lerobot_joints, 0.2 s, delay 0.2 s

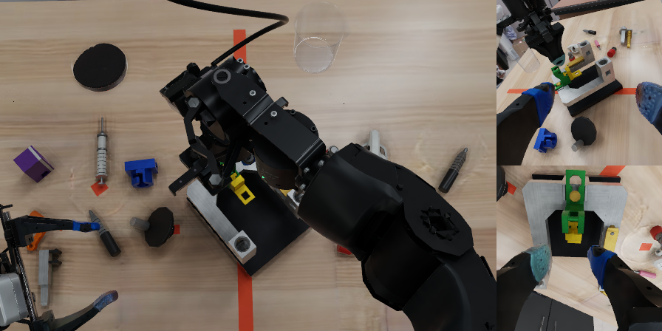R joints 64 -4 -73 41 59 -4 -83, 343 8 130, -4 0 -100, 62 -78 -2, 34. L joints -20 -70 66 79 -9 -22 -63, 223 148 197, 27 -95 -16, -93 -21 -30, 69. Camera 129 -4 816, 30 -1 -95, -4 -100 0
{"right_j1.pos": 63.9, "right_j2.pos": -3.7, "right_j3.pos": -73.3, "right_j4.pos": 41.3, "right_j5.pos": 59.2, "right_j6.pos": -4.3, "right_j7.pos": -83.3, "right_grip.pos": 36, "left_j1.pos": -19.5, "left_j2.pos": -70.2, "left_j3.pos": 65.9, "left_j4.pos": 78.8, "left_j5.pos": -9.4, "left_j6.pos": -21.5, "left_j7.pos": -63.4, "left_grip.pos": 72}

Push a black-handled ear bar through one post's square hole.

{"right_j1.pos": 64.1, "right_j2.pos": -3.0, "right_j3.pos": -72.9, "right_j4.pos": 41.5, "right_j5.pos": 59.6, "right_j6.pos": -4.7, "right_j7.pos": -84.0, "right_grip.pos": 37, "left_j1.pos": -19.5, "left_j2.pos": -70.2, "left_j3.pos": 65.9, "left_j4.pos": 78.8, "left_j5.pos": -9.4, "left_j6.pos": -21.5, "left_j7.pos": -63.4, "left_grip.pos": 74}
